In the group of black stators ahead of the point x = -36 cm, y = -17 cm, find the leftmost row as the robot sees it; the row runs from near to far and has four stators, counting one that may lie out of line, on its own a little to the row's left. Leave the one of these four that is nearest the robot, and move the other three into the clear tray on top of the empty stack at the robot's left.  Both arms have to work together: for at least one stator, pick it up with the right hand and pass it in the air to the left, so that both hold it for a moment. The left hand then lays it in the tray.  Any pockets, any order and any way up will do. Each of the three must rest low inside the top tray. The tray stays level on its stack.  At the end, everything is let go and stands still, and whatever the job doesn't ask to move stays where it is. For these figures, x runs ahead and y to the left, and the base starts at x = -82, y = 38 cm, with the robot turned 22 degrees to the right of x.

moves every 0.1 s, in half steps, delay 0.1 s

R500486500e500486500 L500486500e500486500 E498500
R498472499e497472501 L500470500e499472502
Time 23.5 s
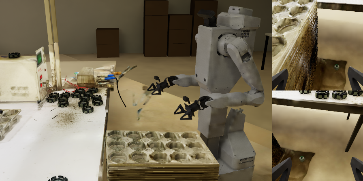C520 R526702791412535468467502594089e678691837 L567703678412536470468502595089e717690734 E500542

R498460499e497460501 L500456500e499460502
R500456500e499456502 L500452500e500456500
R500454500e500454500 L500450500e500454500
R501454498e500454500 L499450502e500454500
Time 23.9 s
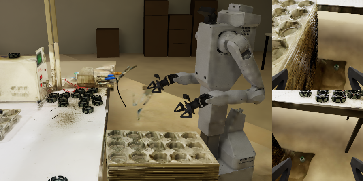C520 R526696791412535468467502594089e678686837 L567698678412536470468502595089e717684734 E500542

R501454498e500454500 L499450502e499454502
R500454500e500454500 L500450500e499454502
R500454500e500454500 L500450500e499454502
R500454500e500454500 L500450500e500454500
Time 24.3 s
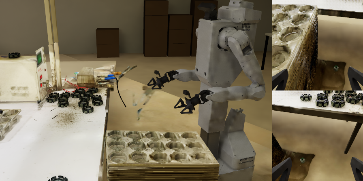C520 R526689791412535468467502594089e678680837 L567691678412536470468502595089e717678734 E500542

R501454498e500454500 L500450500e500454500
R501456498e500454500 L499450502e500454500
R500454500e500454500 L499450502e499454502
R500454500e500454500 L500450500e499454502
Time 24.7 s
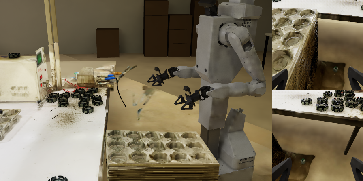C520 R526681791412535468467502594089e678672837 L567683678412536470468502595089e717670734 E500542

R500454500e500454500 L500450500e499454502
R500454500e500454500 L500450500e500454500
R500454500e500454500 L500450500e500454500
R500454500e500454500 L500450500e500454500
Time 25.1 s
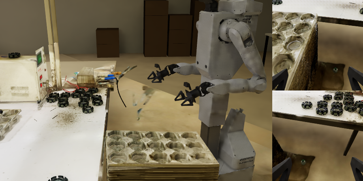C520 R526675791412535468467502594089e678666837 L567677678412536470468502595089e717664734 E500542

R500454500e500454500 L497450501e499456502
R500454500e500454500 L500450500e499456502
R500454500e500454500 L500452500e500454500
R500454500e500454500 L500452500e500454500
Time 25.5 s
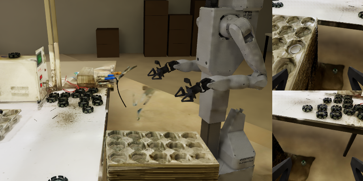C520 R526668791412535468467502594089e678658837 L567669678412536470468502595089e717656734 E500542

R500456500e500454500 L499452502e500454500
R500456500e500454500 L500452500e500454500
R500454500e500454500 L500452500e499454502
R500454500e500454500 L500452500e499454502
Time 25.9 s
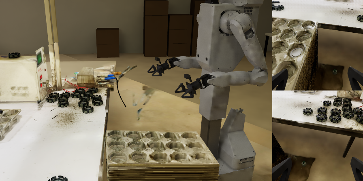C520 R526660791412535468467502594089e678651837 L567662678412536470468502595089e717649734 E500542

R500454500e500454500 L500452500e500454500
R500454500e500454500 L500452500e500454500
R500454500e500454500 L499452502e500454500
R500454500e500456500 L499452502e500456500
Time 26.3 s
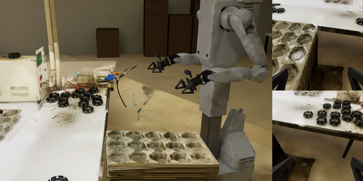C520 R526653791412535468467502594089e678644837 L567655678412536470468502595089e717642734 E500542

R500456500e500454500 L500452500e500456500
R500464500e500462500 L500460500e499462502
R500476500e500476500 L500474500e499476502
R500488500e500486500 L500488500e499486502
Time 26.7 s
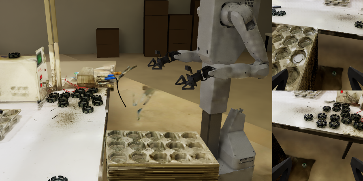C520 R526648791412535468467502594089e678639837 L567649678412535469468502595089e717637734 E500542

R500496500e500490500 L500496500e500490500
Re500490500 Le500490500
Re500490500 Le500490500
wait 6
L500496500
L500496500
R500496500 L500496500
L500496500
R500496500 L500496500
L500496500
L500496500
L500496500
L500496500
L500496500
L500496500
L500496500
L500496500
L500496500
L500496500
L500496500
hold
L500496500
hold
L500496500 B505500501
B510500501
B515500501
B518500502
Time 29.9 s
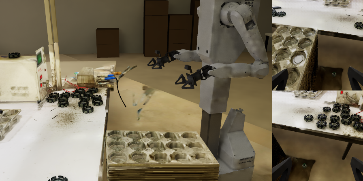C520 R525647790412535468467502594089e677639837 L566649677412535470468502595089e715637734 E500542

L500496500 B519500502
B519500502
B519500502
B519500502
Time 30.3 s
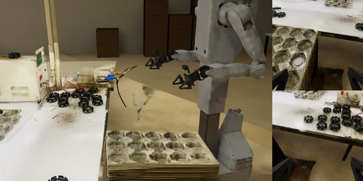C520 R520647788412535468467502594089e672639835 L562649676412535469468502595089e711637732 E500542

R500496500 B519500502
B519500502
B520500502
B520500502
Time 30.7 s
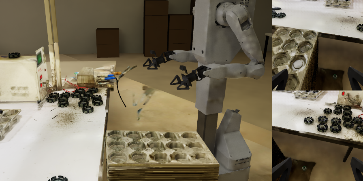C520 R515647786412535468466502594089e667639834 L557649674412535469468502595089e706637731 E500542

B520500502
B520500502
R500496500 L498496499 B519501502
R500496500 B519501502
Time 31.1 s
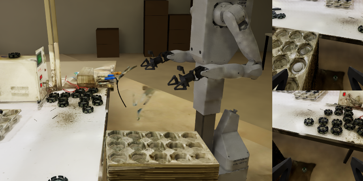C520 R510647784412535467466502594089e662639832 L553649672412535469467502594089e702637730 E500542

R500496500 B519501502
B519501502
B519501503
R500496500 B519501503
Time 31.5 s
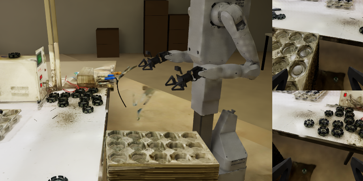C520 R506647782412535467466502594089e657639831 L549649670412535468467502594089e697637728 E500542

B519501502
B520501502
R500496500 B520501502
R500496500 B520501502
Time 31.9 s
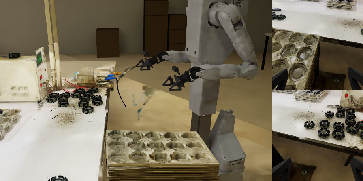C520 R501647780412535467465502594089e653639829 L545649668412535468466502594089e693637727 E500542

R500496500 L500496500 B520501502
R500496500 B519501502
R500496500 B519501502
R500496500 B519501502
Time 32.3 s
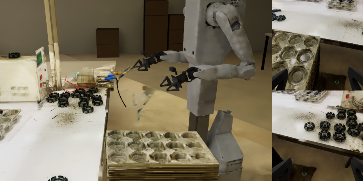C520 R497647778413535466465502594089e648639828 L541649666412535467466502594089e689637726 E500542

R500496500 B519501502
R500496500 B519501503
R500496500 B520501502
R500496500 B520501502
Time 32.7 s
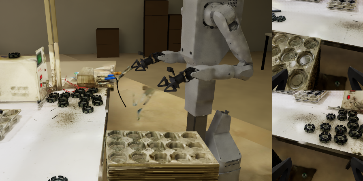C520 R492647775413535466464502593089e643639826 L536649664413535467465502594089e684637724 E500542

R500496500 B520502502
R498496499 B520502502
R500496500 B519502503
B519501502
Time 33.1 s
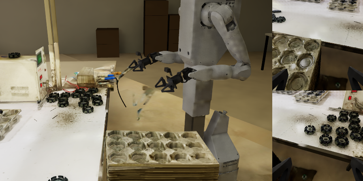C520 R487647773413535465464502593089e638639824 L532649662413535467465502594089e679637723 E500542

L500496500 B519501502
B519501502
R500496500 B519501502
B520501502
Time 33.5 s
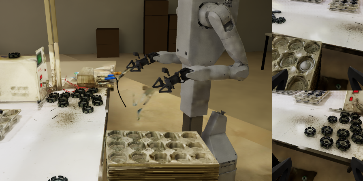C520 R483647771413535465464502593089e633639823 L528649660413535466465502594089e675637721 E500542

L500496500 B520501502
L500496500 B520501503
R498496499 B520501503
L500496500 B519501502
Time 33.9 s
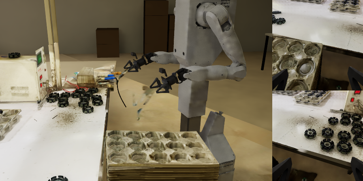C520 R477647768413535465463502593089e628639821 L523649657413535466464502593089e670637720 E500542

L500496500 B519501502
B519501502
L500496500 B519501502
B519501502
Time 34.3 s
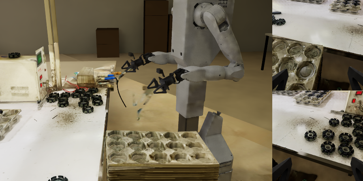C520 R473647766413535464463502593089e623639819 L519649655413535465464502593089e666637718 E500542

B520501502
B520501502
B520502502
B520502502
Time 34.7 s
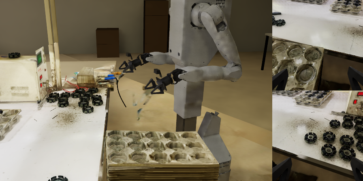C520 R468647764413535464462502593089e618639818 L515649653413535465463502593089e662637717 E500542

B519502502
B519501503
B519501503
L500496500 B519501502
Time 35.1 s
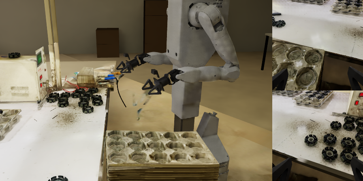C520 R464647761414535463462502592089e613639816 L511649651413535465463502593089e657637715 E500542

B519501502
B520501502
L500496500 B520501502
B520501502
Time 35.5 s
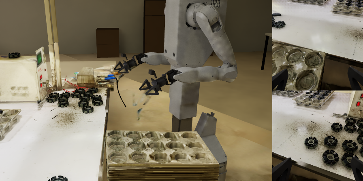C520 R459647759414535463461502592089e608639814 L507649649414535464463502593089e653637714 E500542

B520501502
L500496500 B519501502
L500496500 B519501502
L500496500 B519501503
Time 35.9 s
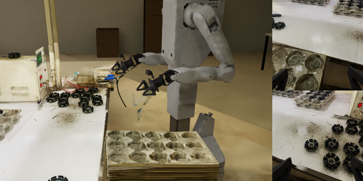C520 R455647757414535463461502592089e604639813 L503649647414535464462502593089e649637712 E500542

B519501503
B520501502
B520501502
B520501502
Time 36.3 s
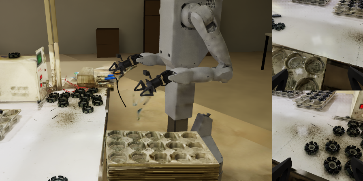C520 R450647754414535462461502592089e599639811 L499649644414535464462502592089e644637711 E500542

B519501502
B519502502
B519502502
B519502502
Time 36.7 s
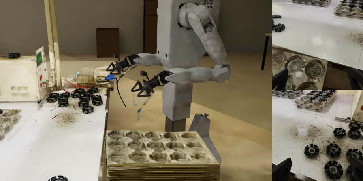C520 R445647751414535462460502592089e594639809 L494649642414535463461502592089e639637709 E500542

B520501502
B520501502
B520501503
B520501503
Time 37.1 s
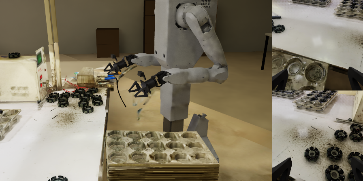C520 R440647749414535462460502592089e589639807 L490649640414535463461502592089e635637707 E500542

B519501502
B519501502
B519501502
B519501502
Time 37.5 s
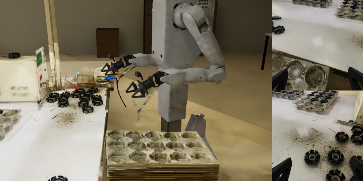C520 R436647747415535461459502591089e585639805 L487649638414535462461502592089e631637706 E500542

B520501502
B515501501
B510501501
B505501501
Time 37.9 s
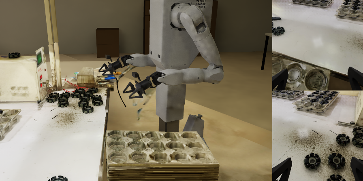C520 R432647744415535461459502591089e580639804 L483649636414535462460502592089e627637704 E500542

L500496500
hold
hold
L500496500 E500604
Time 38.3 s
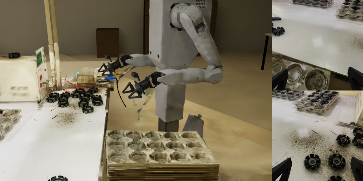C520 R432647744415535461459502591089e580639803 L482649635414535462460502592089e627637704 E500547

E500604
E500558
E500511
hold
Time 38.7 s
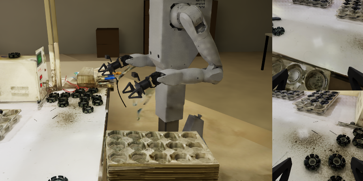C520 R432647744415535461459502591089e579639803 L482649635414535462460502592089e627637704 E500563

hold
R495500502501498498500 L496498505498502499500
R488504502 L492502509499506497500
R471512503503492497500 L481508520498512495500
R456520505507488494500e437512534 L469514530495520491500
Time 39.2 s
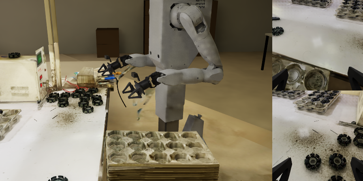C520 R430649743417537458456503590089e575640806 L481650637414537465463503593089e626638701 E500563

R433532514512482492500 L454520546493530486500
R416536514514478493500 L447526553492534483500
R395548520517474490500 L433530565490542483500
R385554520519470486500 L426534570488546482500
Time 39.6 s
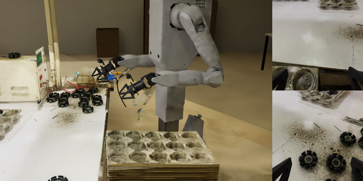C520 R417659745427547450443499582089e556642814 L471657651412545485488509599089e622640688 E500563

R372560523520466485500e317484565 L422536569486548481500
R359562528522464485500e304470559 L422534564485548480500
R353568528522462484500e292456547 L419534567485550478500
R342572532525460482500e281442532 L414536574485552478500e380500389
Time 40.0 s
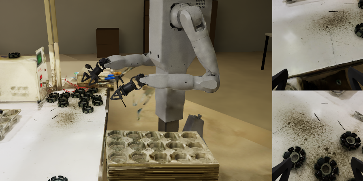C520 R399672748443559443428497569089e529641822 L457665667418557510522515596089e610642669 E500563

R350568533525464482500e295438516 L407540580484556476500e359494393
R365556535522470485500e321440505 L430528555488540482500e392492423
R371554536521472487500e331438492 L422534564485546478500e368486421
R382546536520476489500e350440483 L442522538488532486500e402488445
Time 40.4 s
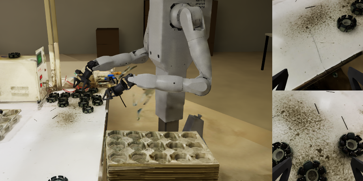C520 R384682748458568440418499557089e507635824 L447671679429566526546516587089e593643657 E500563

R389548535520478489500e359442469 L430528550487540484500e377482447
R407536528517482490500e384450467 L448516530491528490500
R414540522515482491500e391452455 L435520544490534487500e385478468
R429530517512486492500e410458457 L453510528492522492500
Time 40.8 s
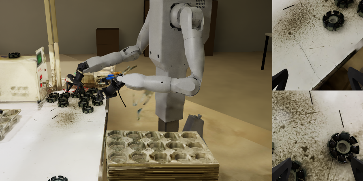C520 R373690751467575442412499548089e491630820 L439677687441573535563514576089e578641650 E500563

R436534512514490493500e418462447 L439516545490532487500e390476487
R444538504513492495500 L426526570490544483500
R460530496509494495500 L411536586487552479500e323454511
R481524483504496495500 L402532586489552480500e314448526
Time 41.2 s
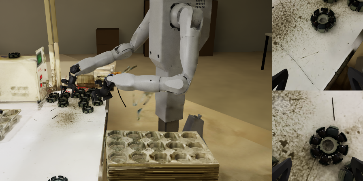C520 R363699755475582448409499542089e478624812 L432683695456579542578511562089e561638648 E500563

R490508487 L416524568489544484500e341450529
R498506495 L418532569486544483500e341444545
R499506497503500499500 L419540572484542482500e339440565
R500506500 L428544565485534485500e361444575
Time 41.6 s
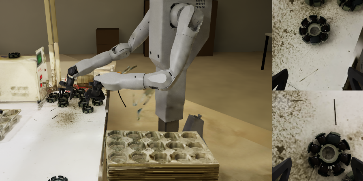C520 R362702752477582448409500541089e474622806 L421690706475585545591505541089e539632653 E500563

L439544561486528487500e383448580
R496492498 L459534543489516491500e422462564
R497492497 L477524527493506497500
R499494497 L494516515496504498500
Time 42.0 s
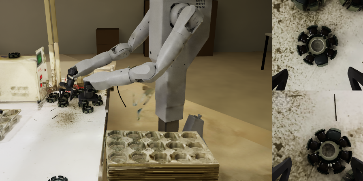C520 R361703753477583449409500541089e473622806 L411699717489590541597500525089e520624665 E500563

L501518498
L499508497
hold
L497494503
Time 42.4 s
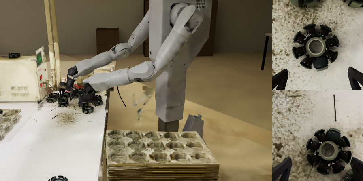C520 R361703753477583449409500541089e473622806 L412703716491591540597499525089e518624667 E500563

L497492503
L497494503
L497494503
L498494504
L499494502
L498496499
hold
hold
L499496502
L499496502
L499496502
L499496502
L500496500
L499496502
L500496500
L500496500
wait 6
R495500502 L498500506
R491504505 L496502509
R489504504 L495500511
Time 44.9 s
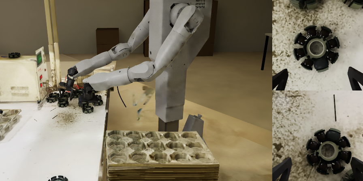C520 R361704753477583449409500541089e473622805 L412703717490591540597499525089e518623668 E500563

R488504503 L494500513
R488504503 L494502513
R490502502 L495502511
R489502500 L497500512
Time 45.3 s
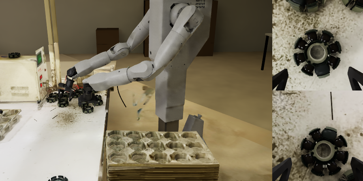C520 R359705754477583449409500541089e470620802 L411704719490591540597499525089e517623670 E500563

R490506498 L495502511
R492506499 L496502509
R494506493 L495504511
R494506493 L497504512
